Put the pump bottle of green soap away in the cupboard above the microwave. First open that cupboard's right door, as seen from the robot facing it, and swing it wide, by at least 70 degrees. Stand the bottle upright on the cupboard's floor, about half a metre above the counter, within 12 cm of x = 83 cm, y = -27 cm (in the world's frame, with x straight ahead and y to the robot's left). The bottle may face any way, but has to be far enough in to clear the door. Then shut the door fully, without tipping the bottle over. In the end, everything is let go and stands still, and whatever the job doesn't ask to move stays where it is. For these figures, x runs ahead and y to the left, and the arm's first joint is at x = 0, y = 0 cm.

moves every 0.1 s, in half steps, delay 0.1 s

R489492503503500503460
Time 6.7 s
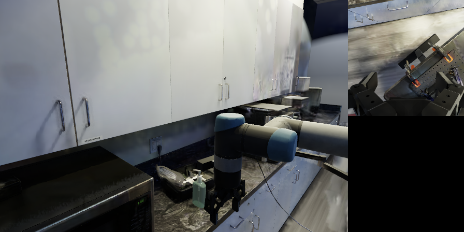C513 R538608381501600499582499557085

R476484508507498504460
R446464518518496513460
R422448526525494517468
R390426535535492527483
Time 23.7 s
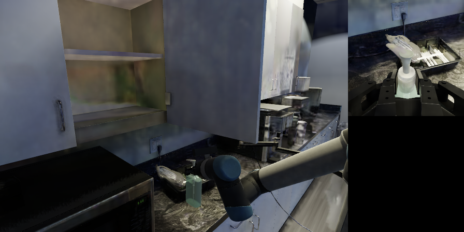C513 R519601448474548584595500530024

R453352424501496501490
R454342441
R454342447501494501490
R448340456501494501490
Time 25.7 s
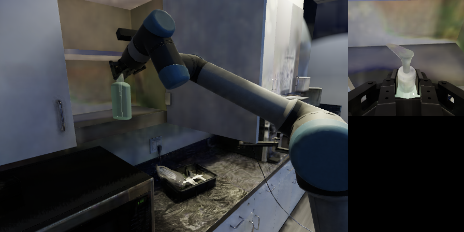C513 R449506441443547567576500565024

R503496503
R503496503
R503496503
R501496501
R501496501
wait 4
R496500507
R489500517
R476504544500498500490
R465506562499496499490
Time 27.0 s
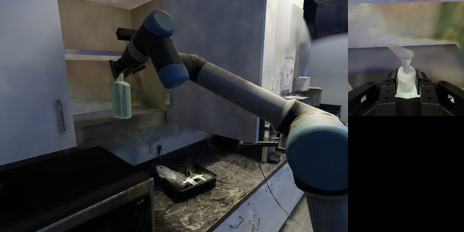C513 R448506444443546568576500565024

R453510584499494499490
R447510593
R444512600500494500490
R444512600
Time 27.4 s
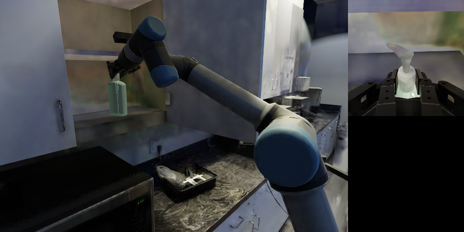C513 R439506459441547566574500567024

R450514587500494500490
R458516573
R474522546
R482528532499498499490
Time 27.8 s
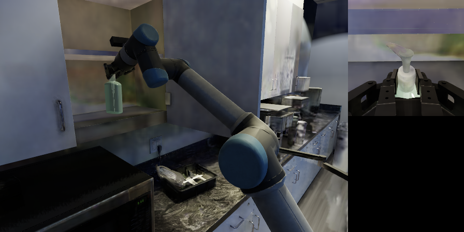C513 R431509473439546564572500569024

R492530515
R496524507
R499518501500500500522
R500508500500500500522
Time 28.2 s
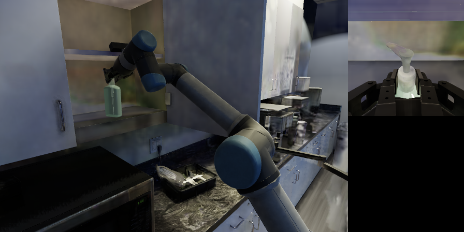C513 R430513475438547563572500570028

R500500500500500500522
R500500500500500500516
hold
R500506500
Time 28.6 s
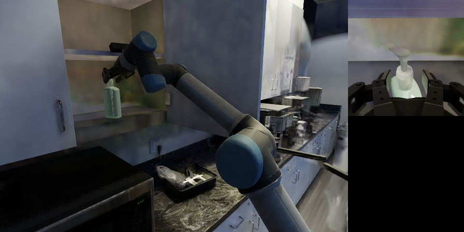C513 R430513475438547563572500570047

hold
hold
hold
hold
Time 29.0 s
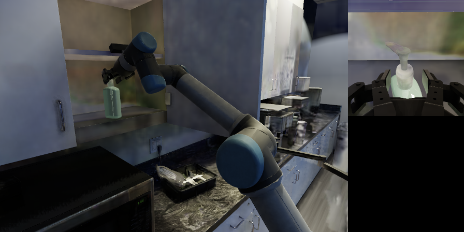C513 R430513475438547563572500570047

R511496488500500500538
R524494476500500500538
R557490444500500500537
R580488421500502500526
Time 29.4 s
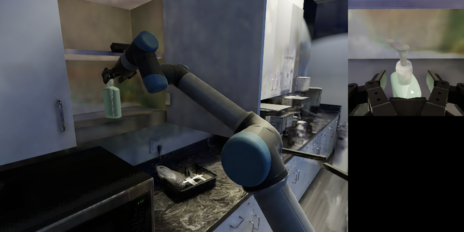C513 R434513472439547563572500570071

R613488403503508503514
R630488405504516504500
R646494406506522505500
R646496409506524505500
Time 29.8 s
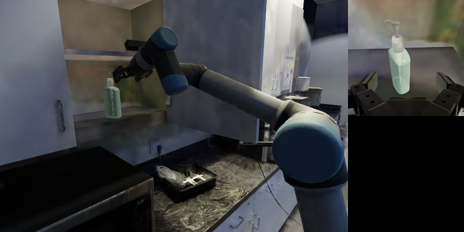C513 R457511455443545569577500563085

R647500410507524507500
R647500410507524507500
R649500411506524505500
R649500411507524504500
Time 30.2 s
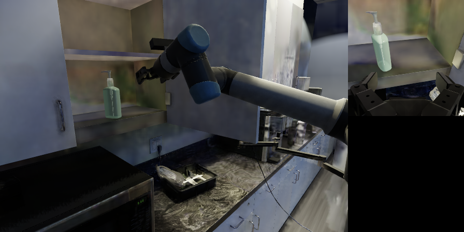C513 R483512439453540579586500551085

R646502414507524504500
R646502411507524504500
R649502417507524504500
R652502422507524504500
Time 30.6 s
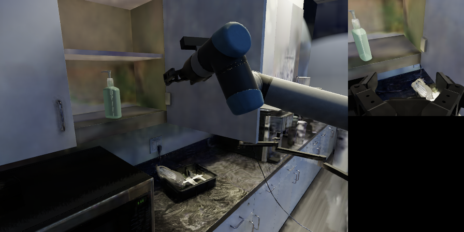C513 R514512423467535588594500535085

R657502441506522503500
R659502453504522501500
R662500477503520500500
R660500492503518500500
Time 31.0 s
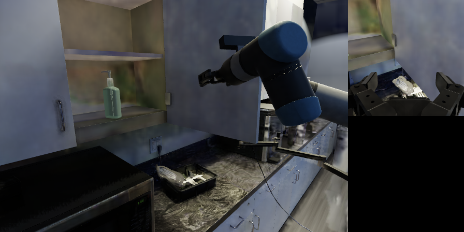C513 R539511415477532592597500524085

R651500510501516501500
R638500521501514501500
R600500521500510500500
R569502517
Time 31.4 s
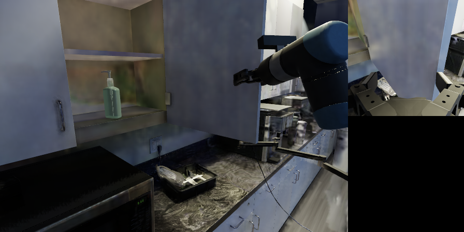C513 R564511418486530594599501515085

R526504507
R512504505
hold
hold
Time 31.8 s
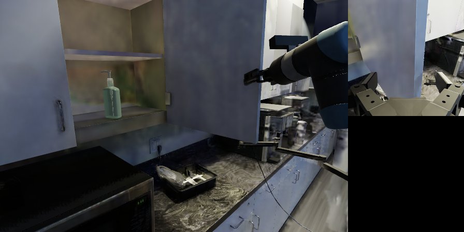C513 R568511419486531594599500515085

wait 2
R496502513
R495502523
R491504549
R487504564
R483504560
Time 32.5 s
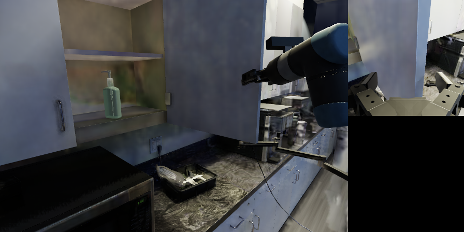C513 R567511425486531594599500515085

R480502539
R481500509
R481498494
R476498478
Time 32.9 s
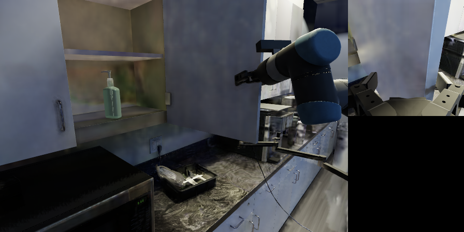C513 R563512429486531594599500515085

R471496476
R456496465
R447496457
R430498444501498501500
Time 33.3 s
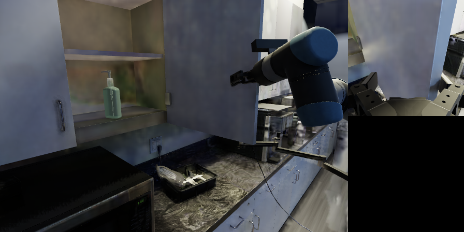C513 R557512423486531594599500515085

R421498438501494501500
R402500432500488500500
R394500430500484500500
R379500427500480500500
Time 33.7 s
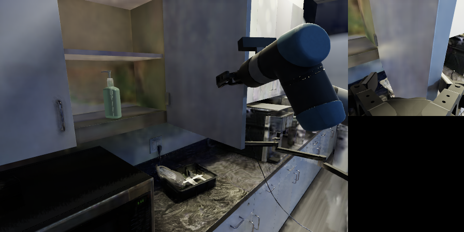C513 R541512412481531593598499520085

R374500428499478501500
R365500434499478501500
R366502439499478501500
R360502448501476501500
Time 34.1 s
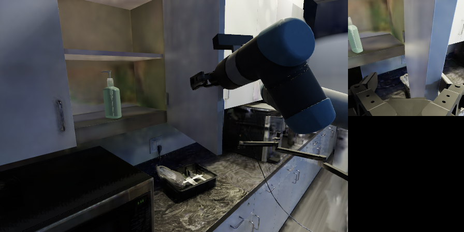C513 R515513399467531589594500535085

R358502454500476500500
R353502465500474500500
R352502473500476500500
R352502487501474501500
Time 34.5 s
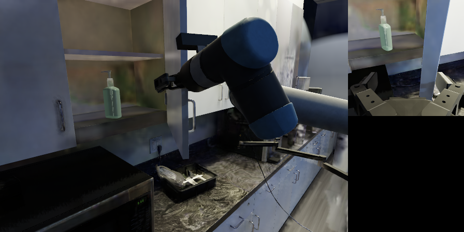C513 R492514393455531584588500547085

R351502494500474500500
R352502508500474500500
R351504515500474500500
R354504529501476501500
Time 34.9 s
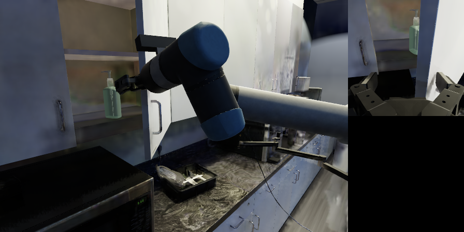C513 R466514394443531576580500561085

R356504536500474500500
R362502550500474500500
R365504556499474501500
R377504561499476501500
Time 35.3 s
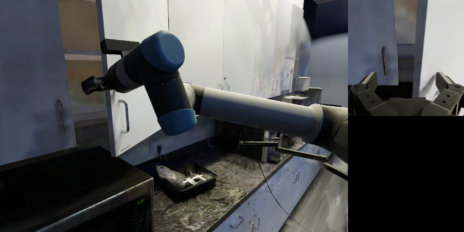C513 R441515401431531565569500573085

R385504560500478500500
R404504561500484500500
R415504558500488500500
R429504554500494500500
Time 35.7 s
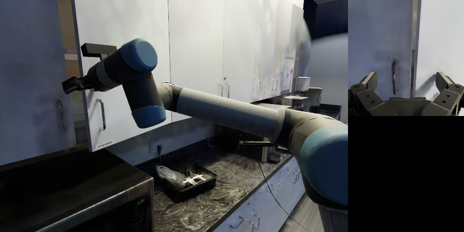C513 R423516412424531557560500580085

R436502550
R445504545
R454502542
R463504534
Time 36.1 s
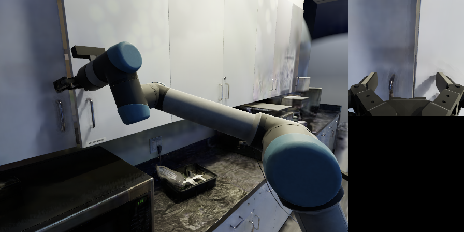C513 R413516420423531556559500581085

R472502528
R480504519
R484502518
R491502510
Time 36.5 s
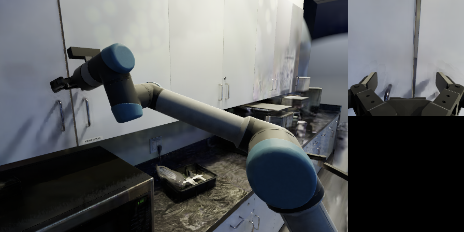C513 R409516423423531556559500581085

R495500506
hold
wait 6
R508500494
R516500488
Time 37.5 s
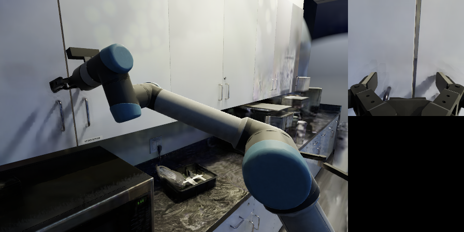C513 R408516424423531556559500581085

R544500470
R564496453
R581494441
R581492438
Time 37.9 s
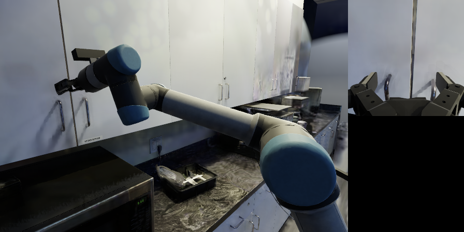C513 R417517418424532556559500581085

R563492452
R544492464
R521492484
R511494488
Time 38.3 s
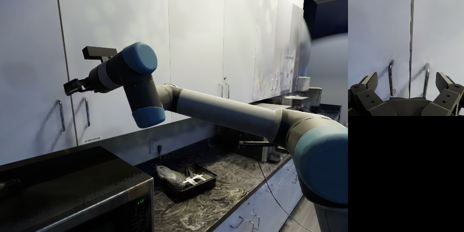C513 R426517412423532556559500581085

R504494496
R504496496
R504496496
R504496496
R503496497
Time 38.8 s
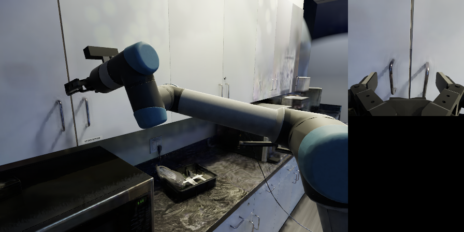C513 R426517411423531556559500581085

R503498497
hold
hold
hold
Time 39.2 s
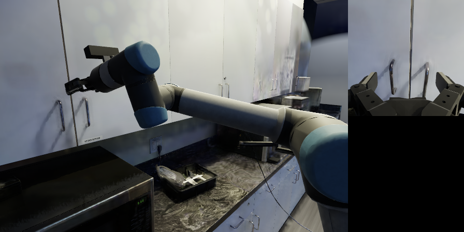C513 R427516411423531556559500581085

hold
hold
hold
hold
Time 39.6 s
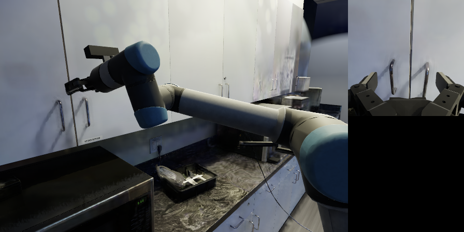C513 R427516411423531556559500581085

hold
hold
hold
hold
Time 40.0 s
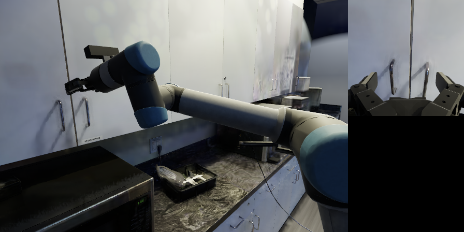C513 R427516411423531556559500581085

hold
hold
hold
hold
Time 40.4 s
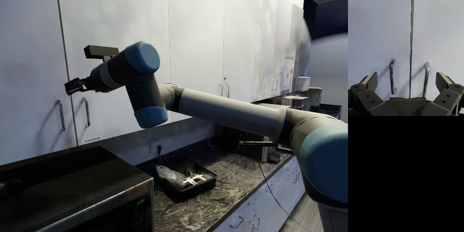C513 R427516411423531556559500581085

done
